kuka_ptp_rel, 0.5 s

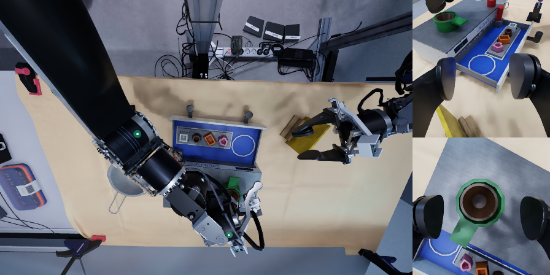R joints 61 -5 -55 55 42 -25 -64, 482 63 162, 52 21 -83, 36 -93 -1, 85. L joints -24 -72 56 78 -31 -46 -45, 297 221 171, 42 -90 -14, -91 -42 -1, 59. Camera 148 1 553, 32 -2 -95, 0 100 -2

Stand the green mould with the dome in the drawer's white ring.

R: PTP_REL {A1 -2.62, A2 -1.47, A3 -0.67, A4 -3.39, A5 -0.25, A6 0.88, A7 4.64}
R: GRIP(85.3)
L: GRIP(59.3)
